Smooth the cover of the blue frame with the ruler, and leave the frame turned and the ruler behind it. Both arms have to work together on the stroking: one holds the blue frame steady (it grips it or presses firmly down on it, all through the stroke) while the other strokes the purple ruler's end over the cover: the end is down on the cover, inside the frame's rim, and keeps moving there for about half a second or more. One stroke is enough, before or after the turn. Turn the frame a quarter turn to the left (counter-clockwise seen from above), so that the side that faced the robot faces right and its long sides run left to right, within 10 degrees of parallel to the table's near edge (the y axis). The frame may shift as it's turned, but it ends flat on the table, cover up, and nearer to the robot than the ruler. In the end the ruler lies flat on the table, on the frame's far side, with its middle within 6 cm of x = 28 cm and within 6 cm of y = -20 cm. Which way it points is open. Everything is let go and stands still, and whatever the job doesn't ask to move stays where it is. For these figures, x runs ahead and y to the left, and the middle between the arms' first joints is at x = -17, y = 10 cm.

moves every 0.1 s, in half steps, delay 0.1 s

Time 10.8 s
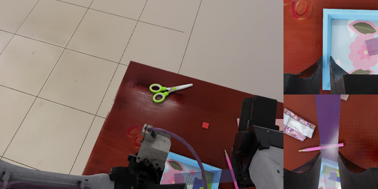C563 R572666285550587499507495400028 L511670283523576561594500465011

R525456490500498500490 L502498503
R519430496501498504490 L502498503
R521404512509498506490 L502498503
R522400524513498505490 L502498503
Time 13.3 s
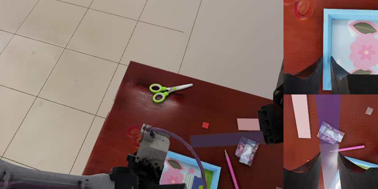C563 R582655310538593497504495400028 L509671284519576562594503467030

R505562639502516523490 L530466504498504494526
R503584628503514522490 L536456502499504491515
R500604618502514520490 L536448502499506491500
R490606573500510517490 L532434500499506491500
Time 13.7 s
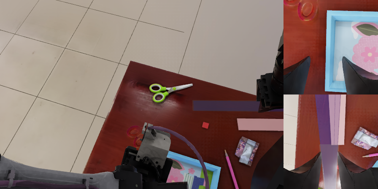C563 R586664332529595496499497400028 L510669285518576562595504468055

R484602540499508513490 L529422499499506491500
R482582516500506510490 L520394498499506488500
R481574504497504507490 L515366497498506484500
R477574489491504509490 L493356507498506480500
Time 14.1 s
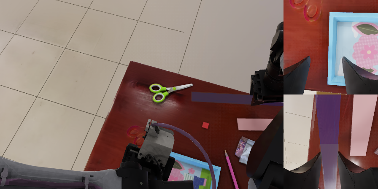C563 R586673338527596499497500400028 L507663284513577562594511468055

R477570485490502510490 L475360520500506476500
R478560486490502510490 L448382530498506480500
R478554486490502510490 L424410532498506487500
R478548486489502508490 L413430530497508492500
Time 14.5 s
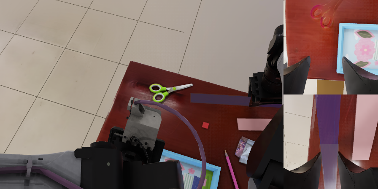C563 R586675338527596499497500400028 L500646290518575564595503470055

R478544486490502507490 L414438527497510495500
R480536489490502507514 L434448517497512495500
R481532491490502507511 L454456508495512493500
R483528497493502507526 L478470496494514495500
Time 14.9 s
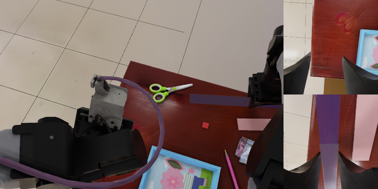C563 R586676337526596497497498400039 L487640296517575564596503471055

R486524505495502506517 L489478491494512495500
R486518508496502505511 L499480488495512493500
R486512508496502505500 L501480487497510492500
R485498503495502506500 L502478489497510492500
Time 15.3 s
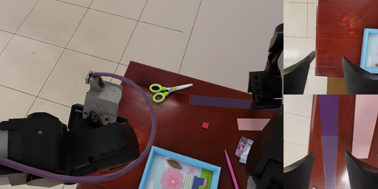C563 R586674338526596497497498400056 L486640296517576563595505469055

R485486503496502505500 L502476489496508491500
R483468500496502505500 L503480490497508492500
R481456494496502505500 L503488493498504494500
R480452489 L502496496
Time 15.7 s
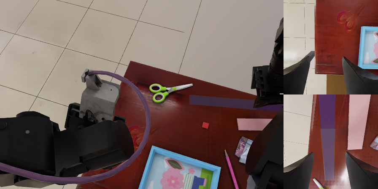C563 R586666337525597495497496400056 L485637295521576562594501466055

R478452486
R478460486
R481458494506502501500
R486464500508502501500
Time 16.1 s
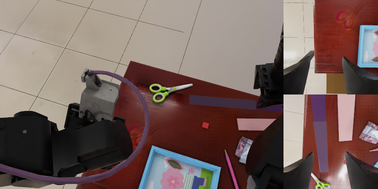C563 R584660333524597492497492400056 L485637295522576561594501466055

R487472502508504501500
R484484502
R483494500
R483496500
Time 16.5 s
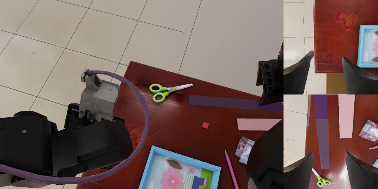C563 R584656333525597495496495400056 L485637295522576561594500466055

R482496498
R486498498
R490500497
R494502499
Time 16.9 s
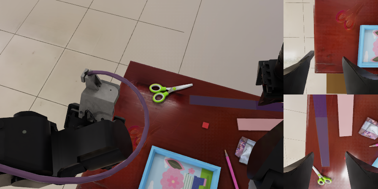C563 R583656333524597495495496400056 L485637295522576561594501466055

R496504501
R498504501
hold
hold
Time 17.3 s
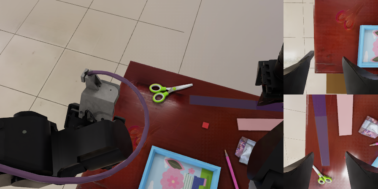C563 R583656333523597495494496400056 L485637295522576561594500466055

hold
hold
hold
hold
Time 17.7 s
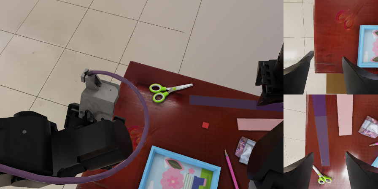C563 R583656333523597495494496400056 L485637295522576561594500466055

hold
hold
hold
hold
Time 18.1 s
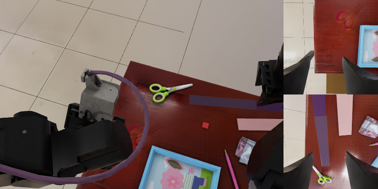C563 R583656333523597495494496400056 L485637295522576561594500466055

hold
hold
hold
hold
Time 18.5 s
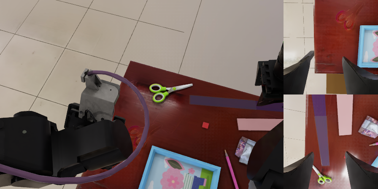C563 R583656333523597495494496400056 L485637295522576561594500466055

done
